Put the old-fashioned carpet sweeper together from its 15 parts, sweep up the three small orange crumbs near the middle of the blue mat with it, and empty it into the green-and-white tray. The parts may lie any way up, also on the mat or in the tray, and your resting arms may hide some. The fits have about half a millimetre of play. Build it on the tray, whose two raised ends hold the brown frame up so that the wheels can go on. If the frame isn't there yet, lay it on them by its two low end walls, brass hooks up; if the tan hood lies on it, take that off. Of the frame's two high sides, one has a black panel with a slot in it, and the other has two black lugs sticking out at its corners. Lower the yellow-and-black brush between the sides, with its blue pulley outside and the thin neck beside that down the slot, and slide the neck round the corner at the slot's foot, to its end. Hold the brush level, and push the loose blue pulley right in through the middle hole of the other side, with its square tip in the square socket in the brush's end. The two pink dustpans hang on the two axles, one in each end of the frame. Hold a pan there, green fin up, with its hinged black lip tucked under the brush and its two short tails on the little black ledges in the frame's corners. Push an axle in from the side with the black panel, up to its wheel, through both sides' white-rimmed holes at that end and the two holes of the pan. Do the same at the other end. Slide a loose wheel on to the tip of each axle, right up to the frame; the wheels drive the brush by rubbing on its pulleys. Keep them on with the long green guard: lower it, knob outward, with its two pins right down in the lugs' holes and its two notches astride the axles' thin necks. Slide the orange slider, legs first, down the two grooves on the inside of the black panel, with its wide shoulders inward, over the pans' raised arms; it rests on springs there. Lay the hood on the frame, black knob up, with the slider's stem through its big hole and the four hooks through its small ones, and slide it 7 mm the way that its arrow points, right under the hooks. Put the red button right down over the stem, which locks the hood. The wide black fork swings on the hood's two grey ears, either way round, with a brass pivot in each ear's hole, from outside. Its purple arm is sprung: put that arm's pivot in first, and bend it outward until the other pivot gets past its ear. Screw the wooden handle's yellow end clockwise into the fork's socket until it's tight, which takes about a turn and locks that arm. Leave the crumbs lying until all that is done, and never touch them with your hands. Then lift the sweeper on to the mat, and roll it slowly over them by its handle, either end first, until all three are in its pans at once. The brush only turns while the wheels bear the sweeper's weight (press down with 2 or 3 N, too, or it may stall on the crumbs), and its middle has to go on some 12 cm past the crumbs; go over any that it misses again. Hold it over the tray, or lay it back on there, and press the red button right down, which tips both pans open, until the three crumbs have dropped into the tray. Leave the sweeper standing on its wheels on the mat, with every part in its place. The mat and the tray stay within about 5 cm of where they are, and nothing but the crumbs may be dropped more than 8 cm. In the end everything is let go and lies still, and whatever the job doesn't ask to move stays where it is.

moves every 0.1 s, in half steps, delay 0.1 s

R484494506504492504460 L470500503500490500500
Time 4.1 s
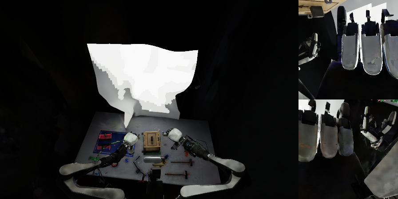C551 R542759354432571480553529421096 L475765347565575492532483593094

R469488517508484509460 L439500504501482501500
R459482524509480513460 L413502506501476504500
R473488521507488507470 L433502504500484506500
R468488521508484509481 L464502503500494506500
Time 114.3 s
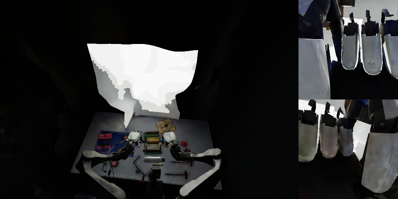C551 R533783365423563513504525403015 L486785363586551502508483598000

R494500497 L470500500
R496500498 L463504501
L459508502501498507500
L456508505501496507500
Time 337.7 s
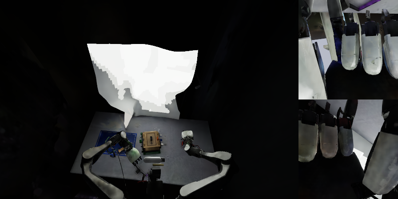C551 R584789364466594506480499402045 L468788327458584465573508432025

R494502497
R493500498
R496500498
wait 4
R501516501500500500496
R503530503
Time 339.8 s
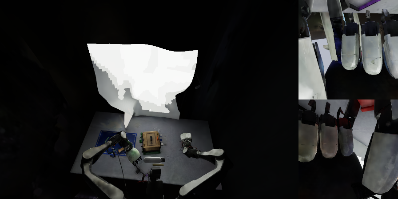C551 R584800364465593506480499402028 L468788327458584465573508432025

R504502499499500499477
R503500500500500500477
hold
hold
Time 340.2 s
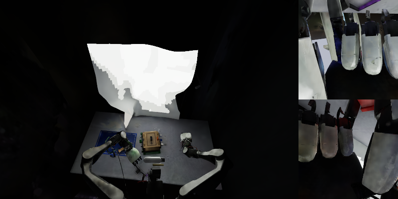C551 R584800364465594506481499402028 L468788327458584465573508432025

hold
hold
R497458503
R496418504500500503490
R480390526504498513490
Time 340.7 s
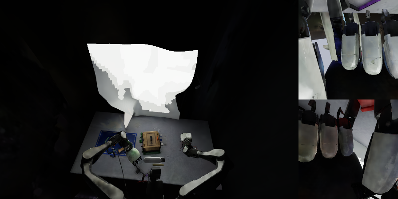C551 R583797364466594503481496402028 L468788327458584465573508432025

R475384544505498520490
R465390554507498529490
R460392560508498533490
R453396556507496537490
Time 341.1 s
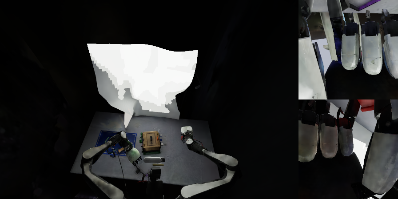C551 R577775371452588502484494402028 L468788327458584465573508432025

R449396557509496540490
R447404551509496540490
R443412547508496541490
R443422538507496540490
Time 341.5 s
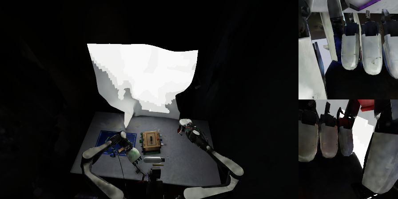C551 R566758379430572502489492401028 L468788327458584465573508432025

R449430533507498540490
R446440524507496540490
R448448520505496538490
R448458512504496537490
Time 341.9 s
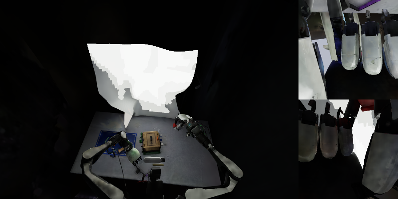C551 R557748383415553502493492401028 L468788327458584465573508432025

R447466507504496537490
R445474499504494537490
R442484490503492536490
R444492483504492537490
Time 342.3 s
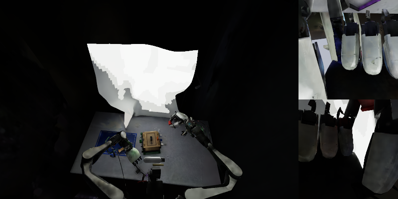C551 R547741384404528500498493400028 L468788327458584465573508432025

R443498479504492537490
R446508476505496536490
R445514469504496537490
R438526456503492536490
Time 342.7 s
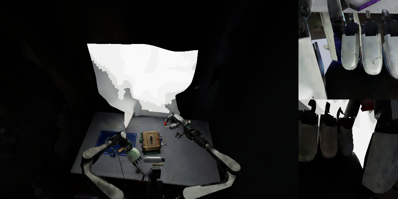C551 R537740381400502498502495400028 L468788327458584465573508432025

R437532452503492536490
R444538451501492531490
R455538454500494524490
R465534462501496518490
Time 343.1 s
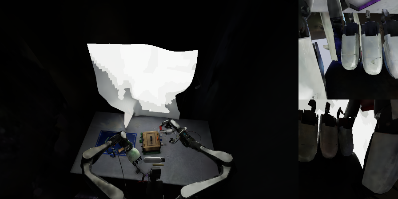C551 R526747372403478493507498400028 L468788327458584465573508432025

R475526469501496516490
R478520476501496513490
R487512485501498507490
R491512490500498506490
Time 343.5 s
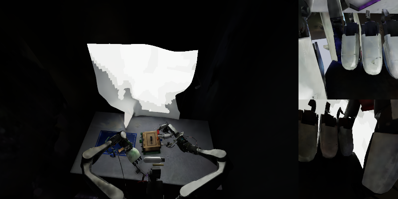C551 R523751367405471491509499400028 L468788327458584465573508432025

R493512493
R495514494501500504490
R495514494
R493514493501500504490
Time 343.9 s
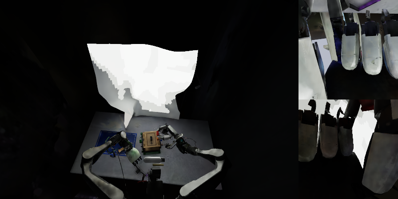C551 R522754366406468491510499400028 L468788327458584465573508432025

R493514493500500506490
R496510496
R496504498
hold
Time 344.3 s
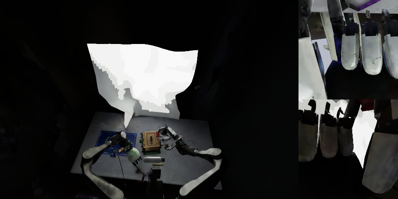C551 R521756365406466491510499400028 L468788327458584465573508432025

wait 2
R504506502502498496490
R508512503503498492490
R510512505503500492490
R508512503503500494490
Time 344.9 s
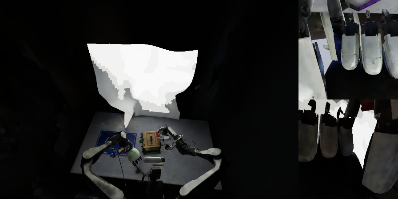C551 R522756365406468490510500400028 L468788327458584465573508432025

R508514503502500496490
R506510503
R501510501
R500510500
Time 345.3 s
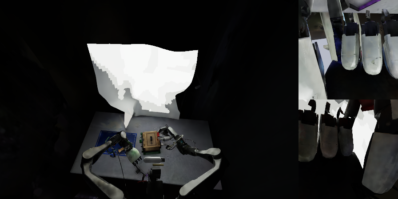C551 R523759366405471491510501400028 L468788327458584465573508432025

R499508499
R499504499
hold
hold
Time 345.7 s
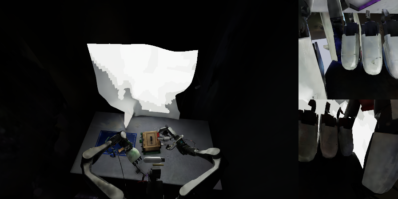C551 R523760366405471491510501400028 L468788327458584465573508432025

hold
R500506500
R500510500
R500514500
R500512500
R501512499
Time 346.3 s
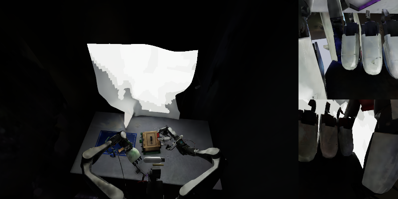C551 R523761366405471490510501400028 L468788327458584465573508432025

R501514499
R500510500
R500504500
hold
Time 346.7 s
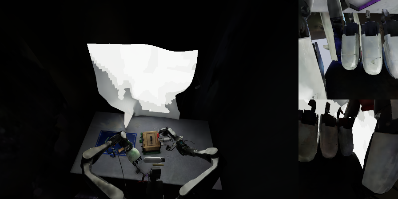C551 R524764366405471490510501400028 L468788327458584465573508432025

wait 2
R500506500503500500490
R500514500
R499514499
R499514499
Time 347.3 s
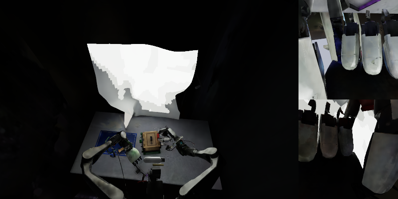C551 R524765366405471490510502401028 L468788327458584465573508432025

R500514500
R500514500
R500514500
R499514501
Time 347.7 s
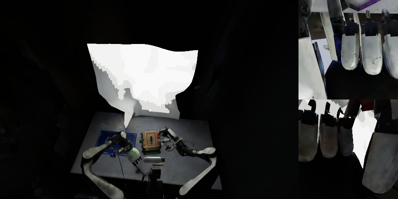C551 R524767366405471490510502401028 L468788327458584465573508432025

R500514500
R500508500
hold
hold
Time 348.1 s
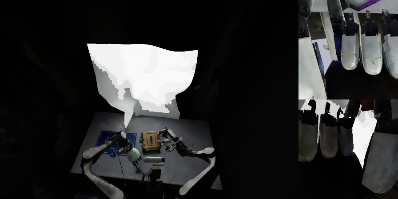C551 R524769366405471490510502401028 L468788327458584465573508432025

hold
R500500500500500500520
R500500500500500500520
R500500500500500500516
R497500500500500500510
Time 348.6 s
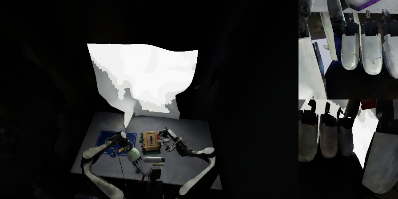C551 R524769366405471490510502401033 L468788327458584465573508432025

R500500500500500500507
R499500499500498500506
R500500500500500500505
hold
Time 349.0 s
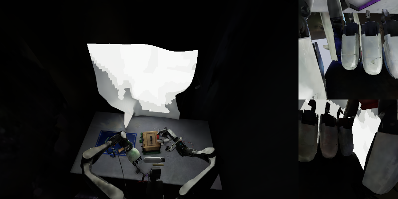C551 R523769366405471489510502401037 L468788327458584465573508432025

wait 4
R517506501
R530510503
R538514506
R527510506
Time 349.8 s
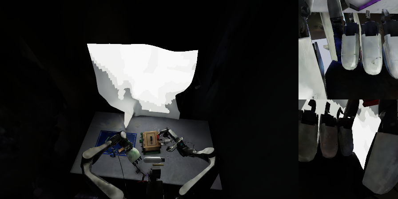C551 R526770366405470490510502401037 L468788327458584465573508432025

R520506504
R518506502
R520506504
R520506504
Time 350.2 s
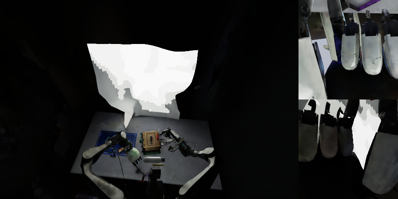C551 R530771367405471490510502401037 L468788327458584465573508432025

R517506501
R517506501
R515506502
R510504502
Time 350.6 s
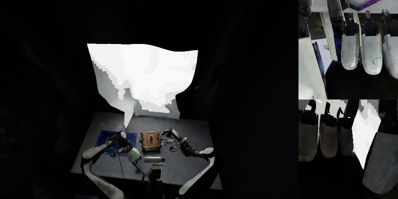C551 R533772367405471490510502401037 L468788327458584465573508432025

R506502500
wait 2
L513500499
L523500498
L527500497
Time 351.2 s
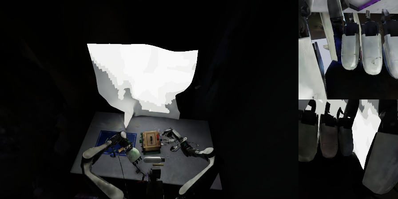C551 R534772367405471490510503400037 L468788327458584465573508432025

L527500497
L523498498500502500500
L520498498
L520498498
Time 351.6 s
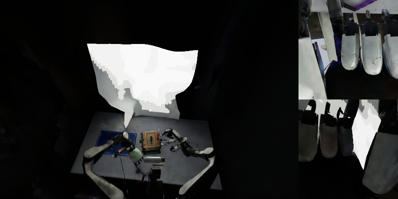C551 R534772367405471490510502401037 L472789326457583464573508432025

L520500498
L516500499
L511498501
L506498500
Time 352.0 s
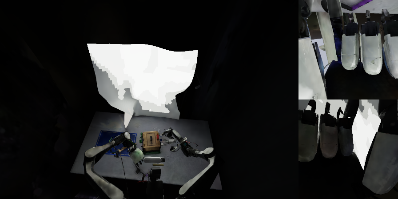C551 R534772367405471490510502401037 L475789326457583464573508432025

hold
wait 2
L501516501500500500494
L500530503497500500494
L499536501
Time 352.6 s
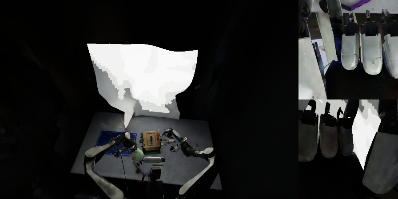C551 R534772367405471490510502401037 L476790327458584465572507432025

L496534498
L497528497
L499520499
L499518499500498500495
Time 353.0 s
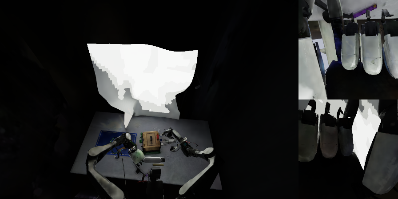C551 R534772367405471490510502401037 L475795327457583464572508431024

L499518499500498500495
L497518497
L497518497
L499512499499500501482
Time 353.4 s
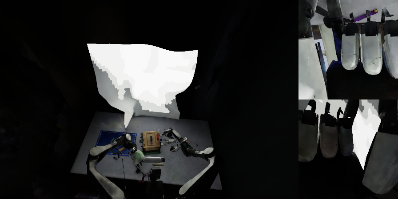C551 R534772367405471490510502401037 L476798327458583464573508432020

L497506500499500501482
L499502499500500500490
hold
hold
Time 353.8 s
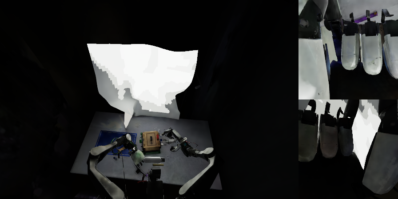C551 R534772367405471490510502401037 L476799327458583464573508432004

hold
hold
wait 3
L499476499
L497452500
